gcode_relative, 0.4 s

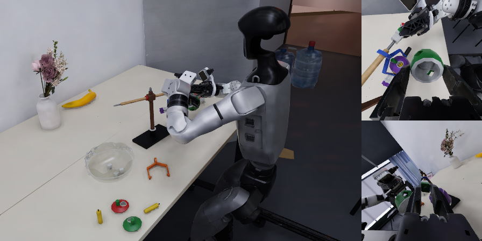R 315 -83 170, 53 81 25, 72 -28 -63, 17. L 257 -4 166, 4 -76 -65, -100 -1 -5, 60. Camera -264 889 718, 46 -72 -52, -84 -54 0

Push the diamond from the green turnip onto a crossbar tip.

T1 G91 G1 X3.6 Y9.2 Z1.0 A-0.1 B0.5 C-0.5 S3.1
T2 G91 G1 X0.0 Y0.0 Z0.0 A0.0 B0.0 C0.0 S44.7
